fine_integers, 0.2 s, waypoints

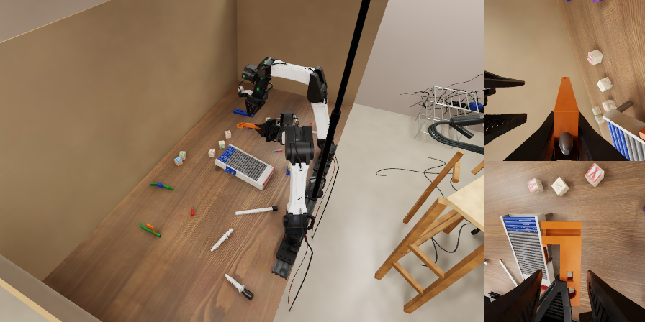R 397 -205 216, 16 34 -93, -7 -93 -35, 46. L 348 -177 166, 93 -24 -27, -18 34 -92, 14. Camera -65 832 1046, 31 -62 -72, -90 -44 0
39697,-20513,21614,-27762,1314,-2087,4627,34840,-17719,16578,-9726,17342,-10427,1391

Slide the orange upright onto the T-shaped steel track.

39734,-21207,21222,-27930,1481,-1962,4668,33745,-17482,18576,-12749,15723,-11489,0
